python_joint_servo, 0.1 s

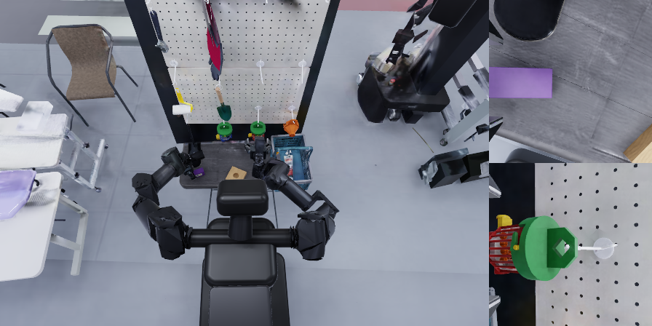R joints -26 -26 46 -113 -54 27 -60, 547 -75 324, 94 0 -34, 0 -100 -1, 92. L joints -52 40 -78 -63 17 33 -46, 493 298 48, 8 -20 -98, -92 -38 0, 70. Camera -184 -17 1480, 46 1 -89, 0 -100 0
right.servo_j([-0.450, -0.457, 0.796, -1.971, -0.949, 0.471, -1.047])
right.gripper.move(0.092)
left.servo_j([-0.909, 0.694, -1.370, -1.092, 0.296, 0.577, -0.805])
left.gripper.move(0.070)

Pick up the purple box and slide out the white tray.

right.servo_j([-0.433, -0.471, 0.793, -2.010, -0.958, 0.479, -1.071])
left.servo_j([-0.900, 0.673, -1.372, -1.056, 0.294, 0.561, -0.799])
